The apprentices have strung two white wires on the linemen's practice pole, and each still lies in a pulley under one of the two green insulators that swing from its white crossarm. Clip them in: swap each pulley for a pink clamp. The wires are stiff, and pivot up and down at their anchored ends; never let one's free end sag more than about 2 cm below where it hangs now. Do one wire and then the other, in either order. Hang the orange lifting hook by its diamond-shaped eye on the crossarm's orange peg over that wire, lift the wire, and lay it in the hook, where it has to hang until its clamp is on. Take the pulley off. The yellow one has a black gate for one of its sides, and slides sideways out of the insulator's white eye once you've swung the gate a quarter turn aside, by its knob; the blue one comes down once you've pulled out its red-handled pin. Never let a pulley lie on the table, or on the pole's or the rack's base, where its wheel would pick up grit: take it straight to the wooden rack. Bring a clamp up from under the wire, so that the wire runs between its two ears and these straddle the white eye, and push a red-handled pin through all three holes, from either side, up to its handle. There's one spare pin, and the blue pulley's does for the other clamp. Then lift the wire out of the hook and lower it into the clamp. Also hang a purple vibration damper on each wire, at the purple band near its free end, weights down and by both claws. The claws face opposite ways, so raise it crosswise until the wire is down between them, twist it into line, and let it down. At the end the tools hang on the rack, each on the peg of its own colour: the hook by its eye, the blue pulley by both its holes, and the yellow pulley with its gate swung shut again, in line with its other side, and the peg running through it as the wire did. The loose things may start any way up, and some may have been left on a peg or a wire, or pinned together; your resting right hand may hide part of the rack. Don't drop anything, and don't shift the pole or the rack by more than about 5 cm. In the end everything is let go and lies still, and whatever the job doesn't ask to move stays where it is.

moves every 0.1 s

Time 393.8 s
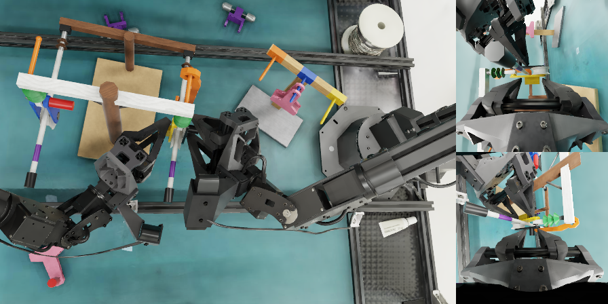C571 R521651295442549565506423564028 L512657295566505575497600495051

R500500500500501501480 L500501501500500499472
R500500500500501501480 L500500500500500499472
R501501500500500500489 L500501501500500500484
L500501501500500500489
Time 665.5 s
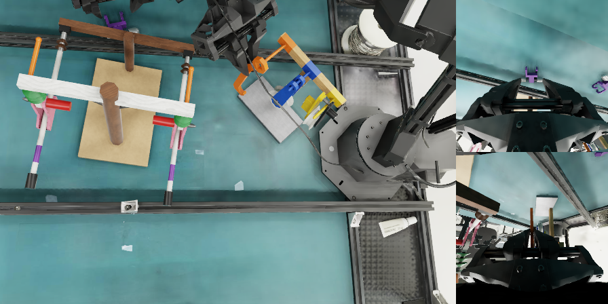C571 R546656324540576449573507568007 L488676356497600505594501535054

R504501505
R505501505
R505501504
R505501505
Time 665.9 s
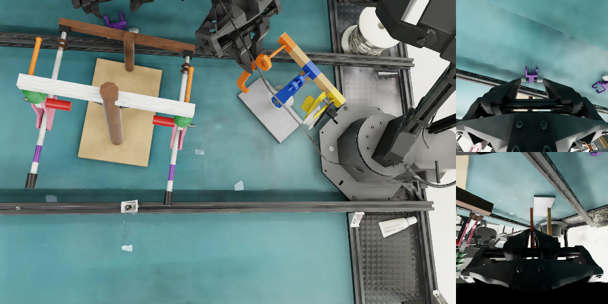C571 R548657325540576449573507568007 L488676356497600505594501535054

R505501506
R504501505
R504501506
R505501506
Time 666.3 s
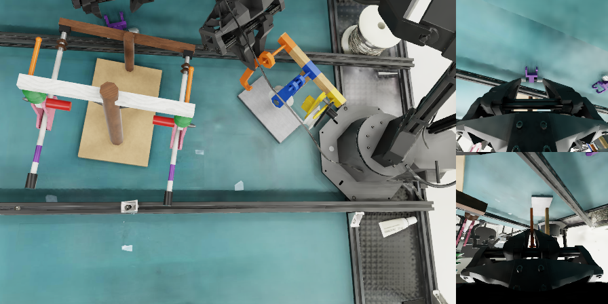C571 R549657326540576449573507568007 L488676356497600505594501535054

R504501505
R502501504
R500502502
R500501500
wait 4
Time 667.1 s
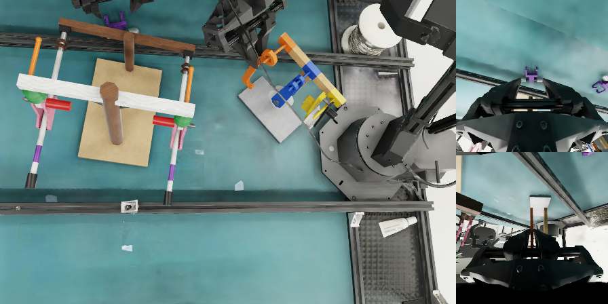C571 R550657327540576449573507568007 L488676356497600505594501535054

hold
hold
hold
hold
R500502500 L499512500
